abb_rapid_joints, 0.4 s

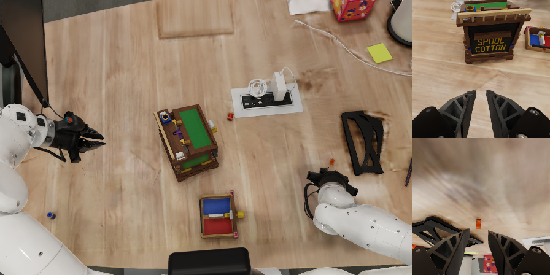R joints 1 -4 -47 -121 -76 14 50, 369 -409 54, 63 -33 -70, 46 89 0, 24. L joints 139 56 -82 -76 -99 -29 -59, 458 289 190, 13 -63 -76, -98 -20 0, 15. Camera 16 -1 1169, 40 -2 -91, -7 -100 -1
T_ROB_R: MoveAbsJ [1.2,-3.6,-46.8,-121.2,-76.2,13.7,50.0], vmax, fine, tool0;
T_ROB_R: g_MoveTo 24.5;
T_ROB_L: MoveAbsJ [139.1,55.6,-82.0,-76.2,-99.3,-28.9,-58.7], vmax, fine, tool0;
T_ROB_L: g_MoveTo 14.5;

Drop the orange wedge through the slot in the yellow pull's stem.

T_ROB_R: MoveAbsJ [-0.3,-8.5,-47.3,-115.0,-73.0,15.9,45.7], vmax, fine, tool0;
T_ROB_R: g_MoveTo 24.0;
T_ROB_L: MoveAbsJ [139.3,55.4,-82.1,-75.9,-99.2,-28.8,-58.9], vmax, fine, tool0;
T_ROB_L: g_MoveTo 14.3;
